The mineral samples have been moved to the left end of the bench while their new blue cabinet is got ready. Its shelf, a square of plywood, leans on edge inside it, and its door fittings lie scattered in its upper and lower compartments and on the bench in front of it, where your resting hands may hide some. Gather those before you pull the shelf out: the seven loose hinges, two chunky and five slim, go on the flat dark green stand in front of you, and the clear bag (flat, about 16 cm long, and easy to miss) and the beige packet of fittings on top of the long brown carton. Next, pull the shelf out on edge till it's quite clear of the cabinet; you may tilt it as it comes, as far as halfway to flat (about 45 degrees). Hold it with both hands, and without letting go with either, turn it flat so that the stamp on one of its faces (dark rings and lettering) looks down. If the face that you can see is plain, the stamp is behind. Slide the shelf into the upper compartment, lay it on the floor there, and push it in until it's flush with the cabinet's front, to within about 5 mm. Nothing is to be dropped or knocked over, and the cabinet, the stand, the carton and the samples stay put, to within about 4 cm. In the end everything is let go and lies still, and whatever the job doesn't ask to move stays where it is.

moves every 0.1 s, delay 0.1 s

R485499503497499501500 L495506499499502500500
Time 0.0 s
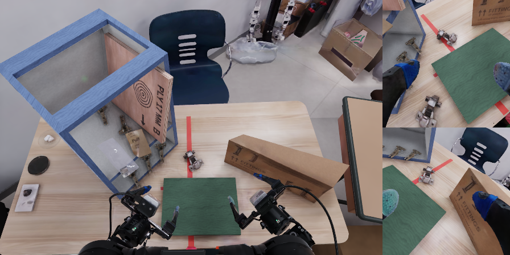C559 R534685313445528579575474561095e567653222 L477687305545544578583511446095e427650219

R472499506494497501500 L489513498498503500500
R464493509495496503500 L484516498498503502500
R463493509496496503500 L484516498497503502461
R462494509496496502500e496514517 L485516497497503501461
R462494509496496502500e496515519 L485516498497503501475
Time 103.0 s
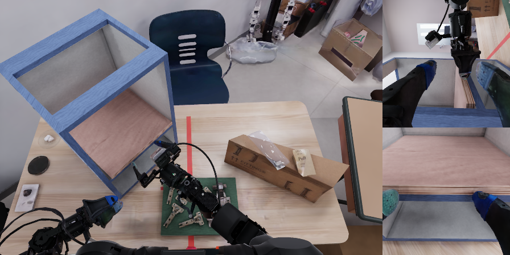C559 R457688341424510564565500576094e535669272 L448680299585501553499600501051e421651229

R517487485e528501492
R519479480
R513483486
R504493494
hold
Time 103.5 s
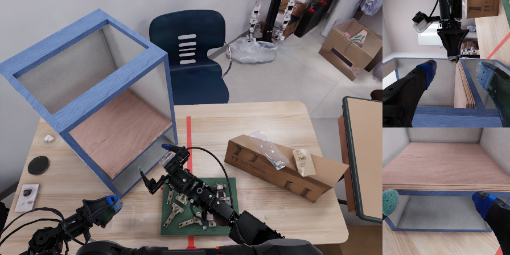C559 R464681335424509564564500577094e546670268 L448680299585501553499600501051e421651229

hold
hold
hold
hold
hold
hold
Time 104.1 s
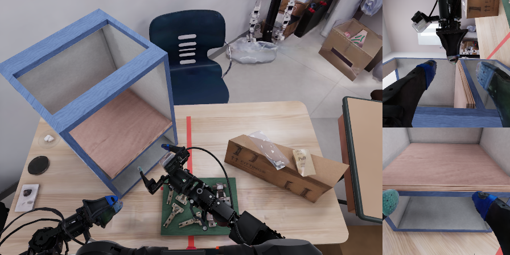C559 R464681335424509564564500576094e546671268 L448680299585501553499600501051e421651229

hold
hold
hold
hold
hold
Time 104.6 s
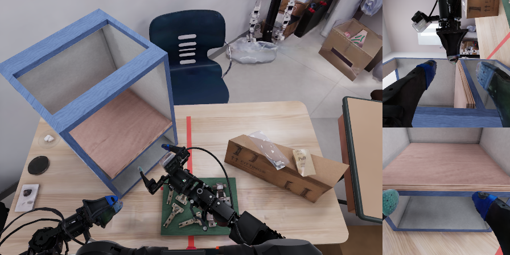C559 R464681335424510564564500576094e546671268 L448680299585501553499600501051e421651229

hold
hold
hold
hold
hold
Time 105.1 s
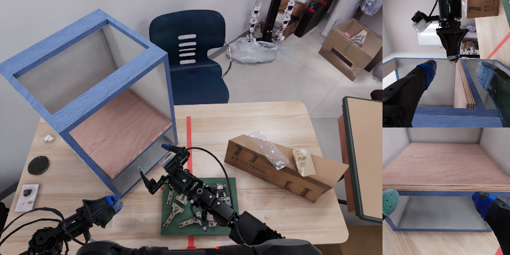C559 R464681335424510564564500576094e546671268 L448680299585501553499600501051e421651229

done
